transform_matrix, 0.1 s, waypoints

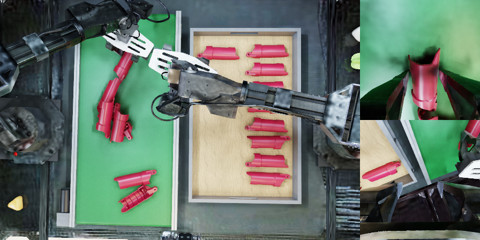R 188 16 160, 43 8 -90, 30 93 23, 58. L 219 175 49, -15 7 -99, -45 -89 1, 38. Camera 10 -1 885, 3 3 -100, 2 -100 -3
right matrix: -0.852 0.299 0.430 0.188 0.366 0.927 0.081 0.016 -0.374 0.227 -0.899 0.160; gripper: 0.058
left matrix: 0.880 -0.451 -0.151 0.219 -0.445 -0.893 0.070 0.175 -0.167 0.006 -0.986 0.049; gripper: 0.038

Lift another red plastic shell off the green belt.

right matrix: -0.874 0.167 0.457 0.176 0.251 0.959 0.131 0.034 -0.417 0.229 -0.880 0.161; gripper: 0.059
left matrix: 0.877 -0.455 -0.153 0.232 -0.449 -0.890 0.073 0.165 -0.170 0.005 -0.985 0.055; gripper: 0.000
